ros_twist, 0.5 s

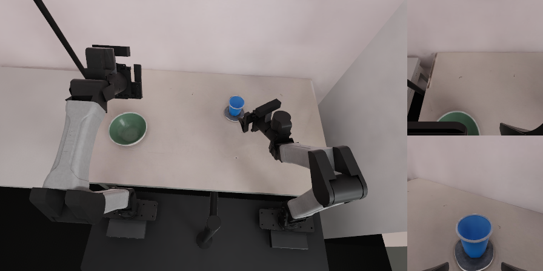R 393 -140 79, 81 53 -25, 54 -84 -2, 74. L 336 291 272, 76 0 -65, 0 -100 0, 74. Camera -119 26 869, 46 1 -89, 6 -100 2

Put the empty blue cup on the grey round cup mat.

right_twist: {linear: {x: -0.002, y: -0.001, z: 0.010}, angular: {x: 0.01, y: -0.01, z: -0.01}}
right_gripper: {position: 0.074}
left_twist: {linear: {x: 0.000, y: 0.000, z: 0.000}, angular: {x: 0.00, y: 0.00, z: 0.00}}
left_gripper: {position: 0.074}
